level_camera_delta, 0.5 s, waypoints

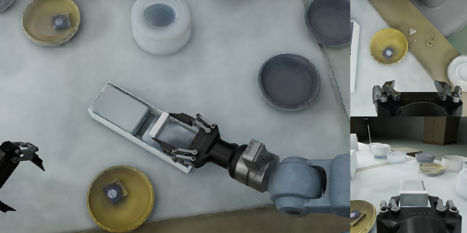R -25 922 319, -81 31 49, 51 0 86, 62. L -264 838 172, 22 97 -13, -52 0 -85, 83. Camera 1011, 0 94 35, 100 0 0

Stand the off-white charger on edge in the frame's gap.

R469511521502500504488 L500500500500500500501
